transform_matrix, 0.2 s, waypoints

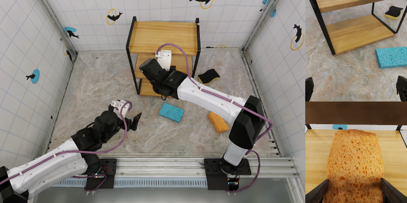R 383 -24 258, 87 -9 -48, -10 -100 2, 55. L 218 128 168, 78 -45 -44, -49 -87 0, 96. Camera -121 2 845, 49 4 -87, 0 -100 -4
right matrix: 0.477 -0.096 0.874 0.383 -0.027 -0.995 -0.095 -0.024 0.879 0.021 -0.477 0.258; gripper: 0.055
left matrix: 0.379 -0.495 0.782 0.218 -0.217 -0.869 -0.445 0.128 0.900 -0.001 -0.436 0.168; gripper: 0.096

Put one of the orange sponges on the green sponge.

right matrix: 0.478 -0.094 0.873 0.383 -0.043 -0.996 -0.083 -0.021 0.877 0.002 -0.480 0.255; gripper: 0.014
left matrix: 0.383 -0.492 0.782 0.218 -0.217 -0.871 -0.442 0.128 0.898 0.000 -0.440 0.167
